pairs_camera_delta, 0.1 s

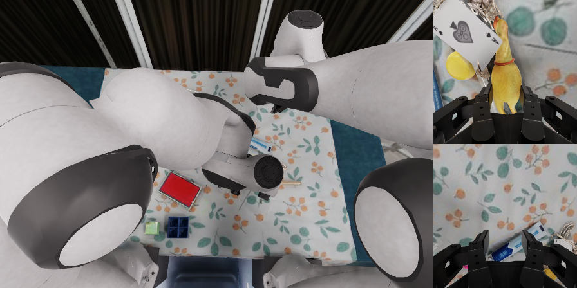R 172 -131 804, -2 37 93, 54 78 -30, 45. L 73 105 845, -11 14 98, -42 89 -17, 36. Camera 851, 2 -36 -93

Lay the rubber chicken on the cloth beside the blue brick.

R: rotation rx=+0.0 ry=-0.1 rz=+0.0 grip=-1 | L: position x=+1 y=+1 z=+0 rotation rx=-0.5 ry=+0.3 rz=-0.1 grip=-36
